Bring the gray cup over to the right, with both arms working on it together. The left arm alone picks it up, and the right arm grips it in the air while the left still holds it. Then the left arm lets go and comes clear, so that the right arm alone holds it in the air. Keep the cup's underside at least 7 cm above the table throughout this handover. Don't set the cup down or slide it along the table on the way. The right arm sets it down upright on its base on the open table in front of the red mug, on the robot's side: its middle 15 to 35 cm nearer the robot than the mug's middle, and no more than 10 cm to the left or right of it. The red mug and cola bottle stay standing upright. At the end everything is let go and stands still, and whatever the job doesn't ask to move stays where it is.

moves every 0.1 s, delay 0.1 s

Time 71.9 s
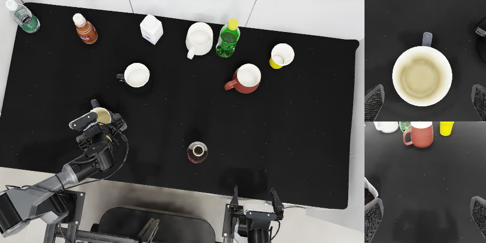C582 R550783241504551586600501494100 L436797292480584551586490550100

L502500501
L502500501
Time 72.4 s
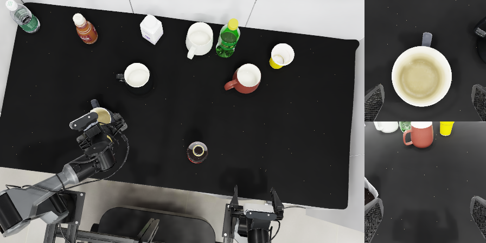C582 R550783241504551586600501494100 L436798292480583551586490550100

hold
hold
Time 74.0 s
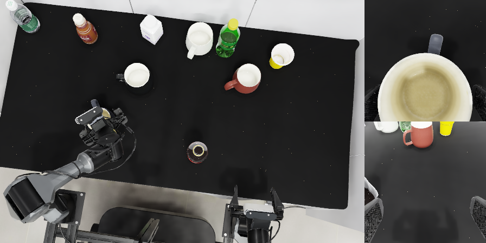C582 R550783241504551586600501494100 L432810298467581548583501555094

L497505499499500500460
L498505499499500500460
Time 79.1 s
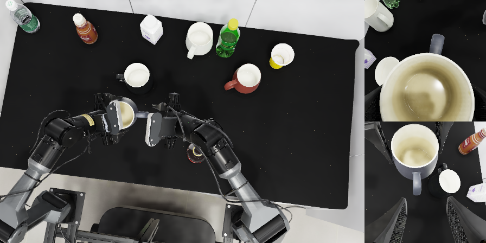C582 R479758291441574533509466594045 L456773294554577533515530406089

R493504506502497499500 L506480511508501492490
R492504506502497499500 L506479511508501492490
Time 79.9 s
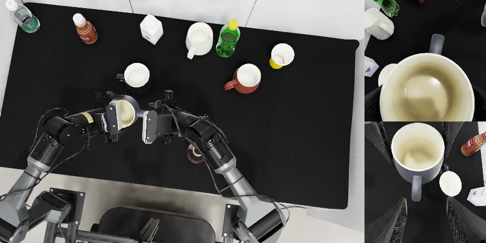C582 R477761293442575531505465594045 L456772295558575533511533406089

R498498502 L503482509506497494490
R498498502 L503482509506497494490
R499498503 L502482508505497494490
R499498503 L502482508505497494490
R499499502 L502482508506497494490
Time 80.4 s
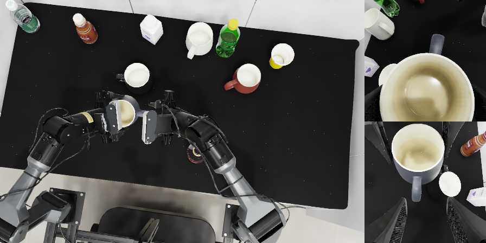C582 R476761293442575531505465593045 L456772295558575533511533406089

L503482508505498494490
L503482508505498494490
L503482508506498494490
L503483507505498494490
L503483508505497494490
L503483507505497494490
L503483507505497494490
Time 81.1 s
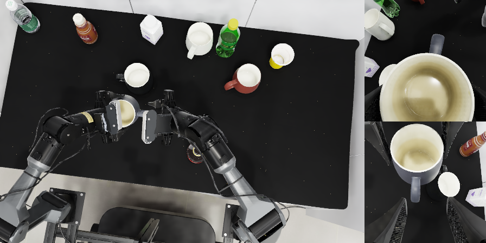C582 R476760294442575532505464593045 L457772295558575533511533406089

L502483508505497494490
R496509500499500501500 L502483508505497494490
R491519501498501502500 L502483508505497494490
R487531502497502503500 L502483508505497494490
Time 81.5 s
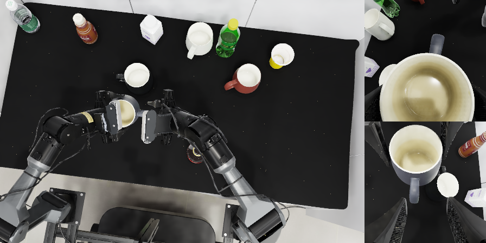C582 R475762294441574533506463593045 L457772295558575533511533406089

R485537502495502504500 L503483508505498494490
R488531502495502504500 L502484507505498495490
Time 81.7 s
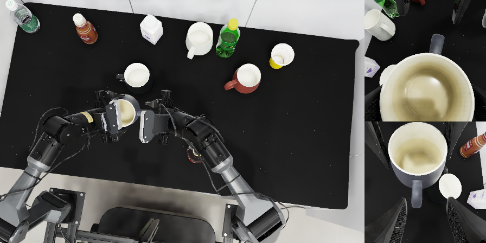C582 R474766295441574533507464593045 L457771295559574534512533406089

R490526502496501503500 L502487504504499496490
R491521502497501502500 L501490502504499497490
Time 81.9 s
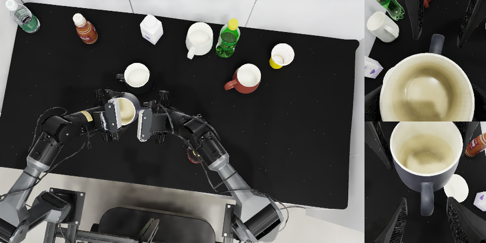C582 R472771296440573532508466594045 L457770296560572535513534407089

R492519502 L501491502503499498490
R493517501 L500491502503499498490
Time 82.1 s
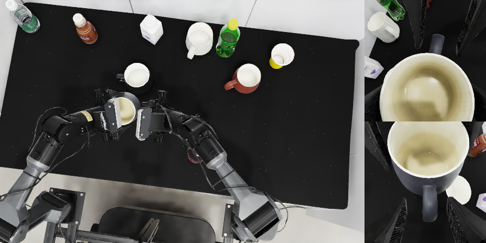C582 R470774296439573532509467594045 L457770296560572535514534407089

R495514500 L500492502503500498490
R496512500 L500492502503500498490
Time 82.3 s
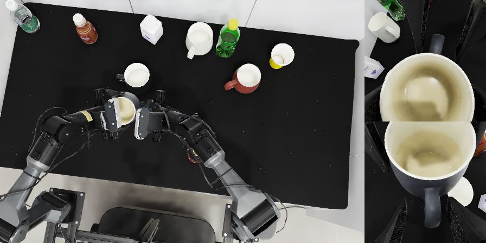C582 R469776297439573532509467594045 L457770296560572535514534407089

R497511500 L500492501503500498490
R497512500 L501492501503499498490
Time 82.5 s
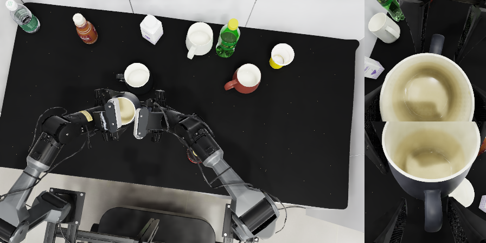C582 R468777298439573532509467594045 L457770296560572535513534407089

R497513499 L501492501503499498490
R497512499 L500492502503499498490
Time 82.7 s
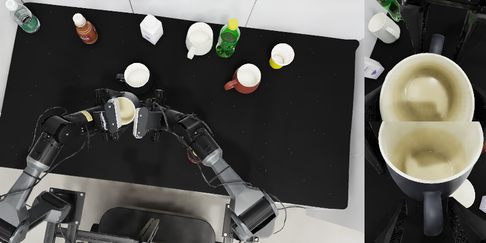C582 R468778298439572532509467594045 L457770296560572535513534407089

R498510498 L500492502503499498490
R498509496 L500492501503499498490
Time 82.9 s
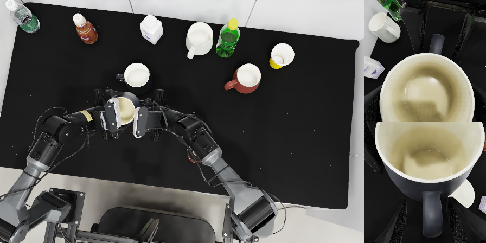C582 R468779299439572533510466594045 L457770297560572536514535407089

R499508495497499500460 L501491501503499498490
R499508495497499500460 L501491501503499498490
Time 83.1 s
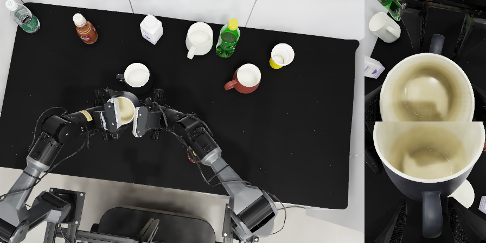C582 R468779299439572533510466593037 L457770297559572536514535407089

R498507494497499500472 L502491500502500497490
R497506493497499500488 L503490500502500496490
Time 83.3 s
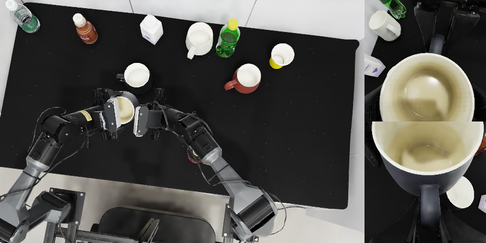C582 R468780300439572533510466593013 L456770297559573536513535407089

R497506493497499500488 L503490500502499496490
R497506493497499500488 L504490500502499496490
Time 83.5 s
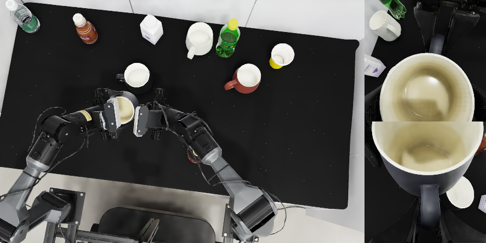C582 R468779300439572533510466593013 L456770297559572536513536407089

R497506493497499500490 L504491500502499496490
R497506493497499500490 L504491500502499496490
R497506493497499500490 L504490500502499496490
R498506493497499500490 L504490500502499496490
R498505494 L504490500502499496490
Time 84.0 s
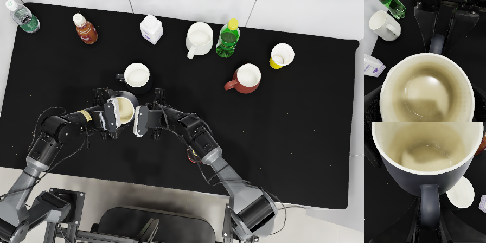C582 R468780299439572533510466594013 L456771297559573536513535407089

R498504495 L504489500502499496490
R498503495 L504489501502499496490
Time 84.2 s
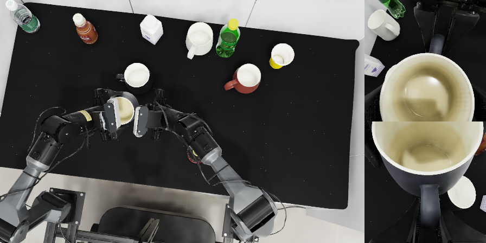C582 R468780299439572532510467594013 L456771297559573535513535407089

R498504495 L504489501502499496490
R498504495 L504489501502499496490
R498503495 L504489501502499496490
R498504495 L504489501502499496490
R498503495 L504490501502499496490
R498503495 L504490501502499497490
R498504495 L503491501502499497490
R498504495 L503491501502499497490
R498504495 L503491501502499497490
R498503495 L503491501502499497490
R498504495 L504491501502499497490
R498503496 L503491501502499497490
R499503496 L503491501502499497490
R499504495 L503491501502499497490
R498504496 L503491501502499497490
R498504496 L504492501502499497490
R499504496 L503493501502499497490
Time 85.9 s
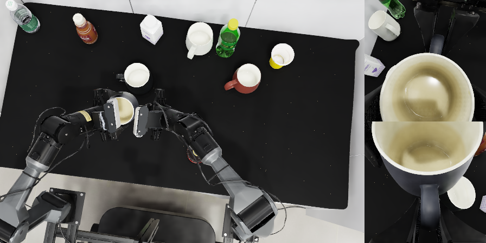C582 R468780299438572532510466594013 L456770296559573536513535407089

R499505496 L503493501501499497490
R499505496 L503494502
R499506496 L503494502
R499505496 L503494502
R499506496 L503494502
R499506496 L503494502
R499506496 L503494502
R499506496 L503495502
R499506496 L503495502
R499506496 L503495502
R498506496 L503495501
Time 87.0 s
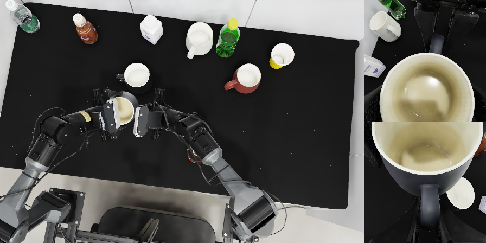C582 R468779299438571533510466593013 L456770296559572536513536408089

R498506496 L502496501
R498506496 L502496501
R498506496 L503496501
R498506496 L503496501
R498506496 L502496501
R498506496 L502496501
R498506496 L502496501
R498506496 L502496501
R496500499499501502490 L502502499499500500490
R493493501500502505490 L501508496497501502490
R494494501500502505490 L501507496497501502514
R494495501500502504490 L501507496497501502512
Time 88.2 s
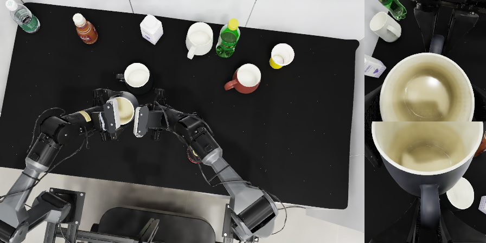C582 R468779299438571533510466593013 L456770296559572536513536408089

R494495501500502504490 L501507496497501502510
R498489504502502503490 L493524494495503508500
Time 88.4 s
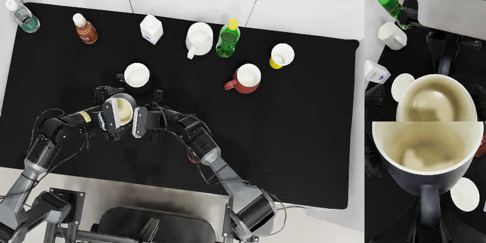C582 R466782298438572531510469594013 L459763297564566540518537409099

R501483506503503504490 L488536494493504513500
R502480509504503505490 L488540492492505514500
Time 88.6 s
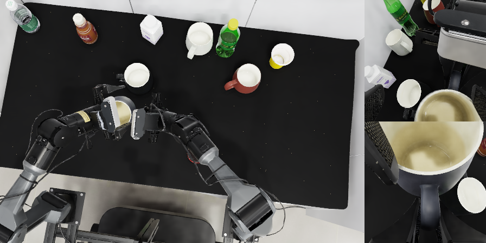C582 R465784297438573529509470595013 L460761298566562542521538410099

R503476508504504505490 L480535488492504514500
R503473507504504504490 L473530485493504514500
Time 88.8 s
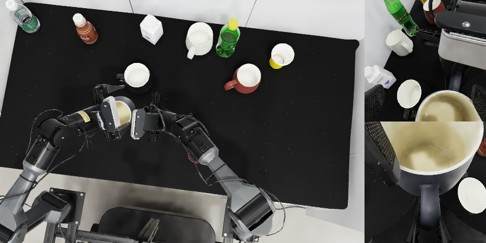C582 R465783297438573529509470595013 L460760297566562542521538410099

R503471507504504504490 L461525481493502514500
R503469507505503505490 L454524478493501514500
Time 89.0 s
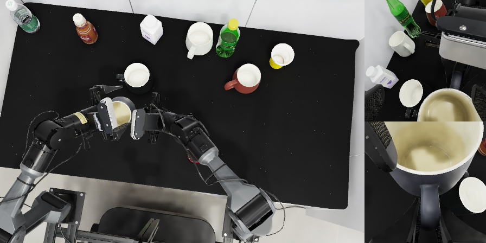C582 R465784296438574528509472595013 L458758297567561544523539411099

R502467508506503505490 L453525477492500514500
R502466508507503505490 L452533474489496514500
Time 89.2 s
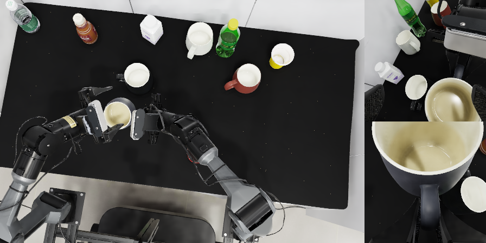C582 R465784296439574527509472596013 L452753295566558548526542413099

R502464507507504506490 L450540471487492513500
R503464507506504506490 L454545473485491512500
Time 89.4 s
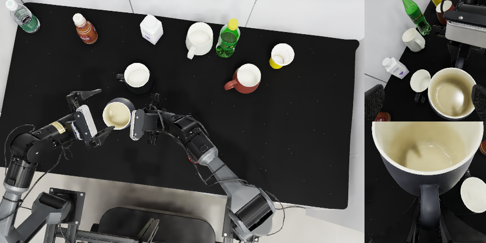C582 R465783295439574527509472596013 L446750292564557552531543415099

R507462513504506507490 L457551474483489511500
R511460519503509507490 L459556474481488511500
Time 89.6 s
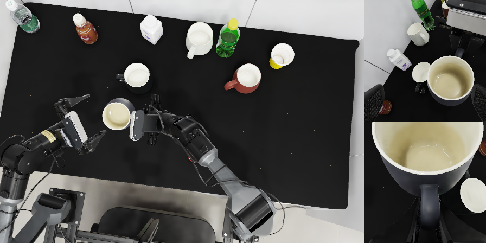C582 R465782295439574527509472596013 L440750289561556556538542417099

R519455528500513509490 L463559475480488510500
R527452535497517510490 L466560477480488511500
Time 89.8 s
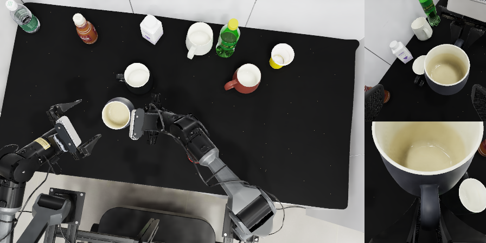C582 R466779296438574527511474596013 L436751286558556559546538420099

R523459530499514509490 L474556483481493512500
R527462528499515509490 L477554486482495512500
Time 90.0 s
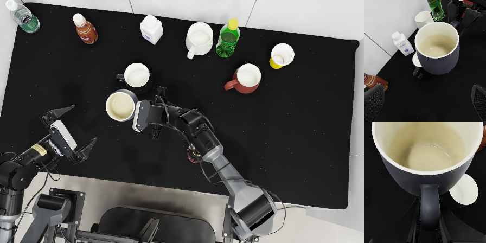C582 R470775300439573529519478596013 L433752284554557562552535422099

R531464527498516509490 L478553487482496512500
R532464526497515509490 L478554486482496512500
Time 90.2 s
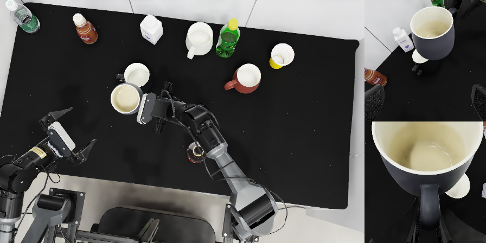C582 R473773303439573531525481595013 L432753283553557563556533424099

R539463527498516509490 L479553487483497513500
R542465526498517508490 L481552488483498513500
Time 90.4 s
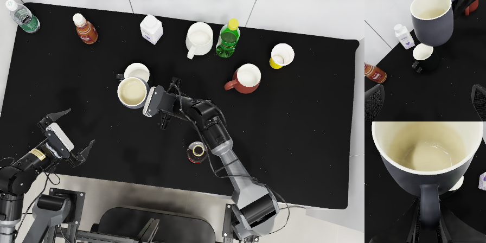C582 R478771306439573532533486594013 L431754282552557564559531425099

R545466524498517508490 L481551488483499513500
R533468518501513507490 L483549490484500513500
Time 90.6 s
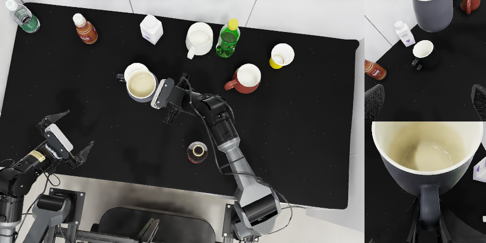C582 R484769309441573533540491591013 L430755281550558564560530426099

R534470514502512506490 L484548490484501514500
R539470513503513506490 L486548490484502513500
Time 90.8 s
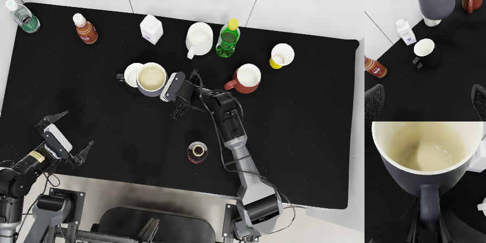C582 R489769312442574534546495589013 L429755281550558565561529427099

R545469512502514506490 L486547490484502514500
R537471510503512506490 L486547490485502514500
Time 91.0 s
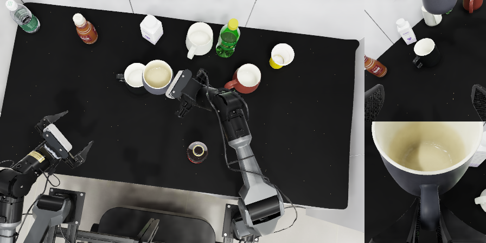C582 R494768313443574535550497586013 L429756281549558565562529427099

R538475507503511505490 L486547490485502514500
R542478504503512504490 L486546490485503514500
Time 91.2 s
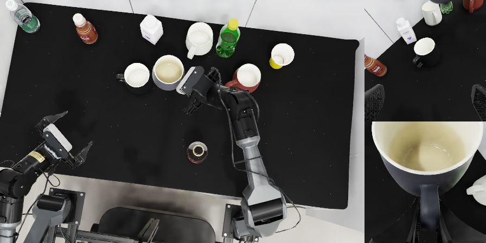C582 R500766314444574538555500583013 L429756281549558565562529427099

R547480501502513504490 L487546491485503513500
R537480502504511503490 L487546491485503514500
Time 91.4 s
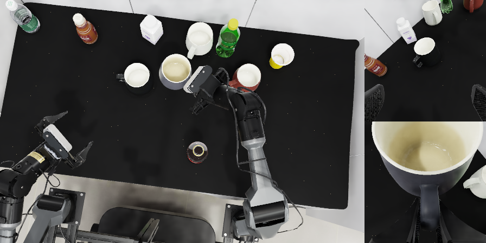C582 R506766314445574539559502580013 L429756281549558565562529427099

R536483500504510503490 L488546491485503513500
R539485497504511503490 L487546491485503513500
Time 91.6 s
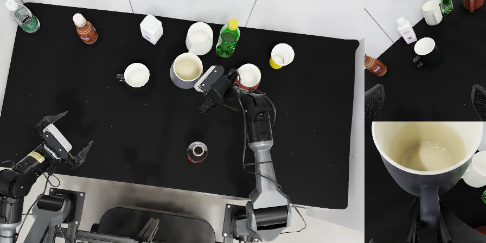C582 R512766314447574541564504577013 L429756281549558565562529427099

R545487494504512502490 L487546491485503514500
R536485497505509501490 L487546490485503514500
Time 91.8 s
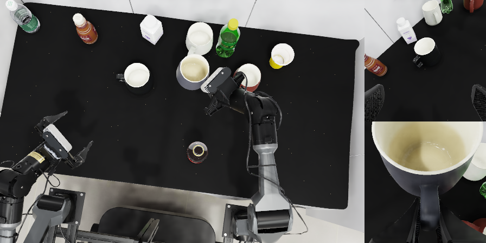C582 R517767313448574542567506574013 L429756281549558565562529427099

R534488494505509501490 L487546490485503513500
R536491489505509501490 L487546491485503514500
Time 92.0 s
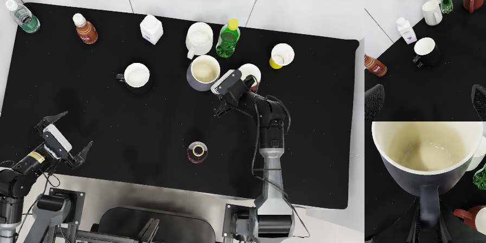C582 R523768312450575544571506570013 L429756281549558565562529427099

R540494486505511501490 L487547491485503514500
R531490492506509500490 L487546491485503514500
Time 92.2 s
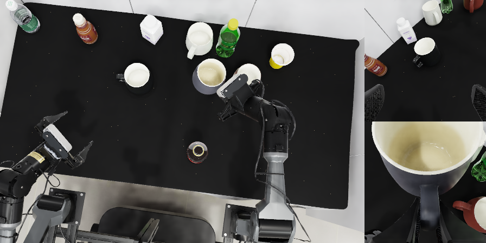C582 R529771308451575544574508567013 L429756281549558565562529427099

R529493491506509499490 L487546491485503514500
R531496487507510499490 L487546491485503514500
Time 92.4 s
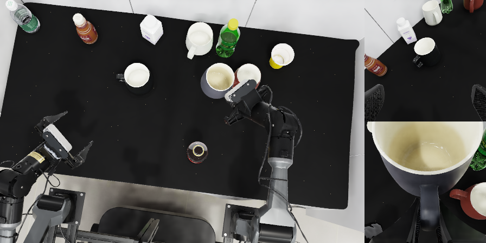C582 R532772306453576545576508565013 L429756281549558565562529427099

R536500482506511499490 L487546491485503514500
R528495490506509499490 L487546491485503514500
